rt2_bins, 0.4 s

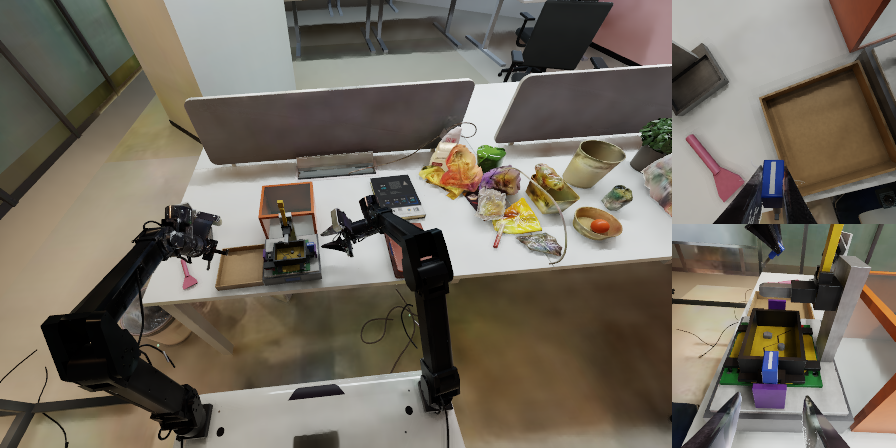R 442 -55 118, -2 95 -31, 100 3 1, 41. L 424 300 149, 50 -3 -87, -29 -95 -14, 14. Camera -89 -68 831, 64 -3 -77, -9 -100 -3

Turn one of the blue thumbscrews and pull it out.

0 128 128 128 128 128 128 138 127 162 112 136 155 119 255
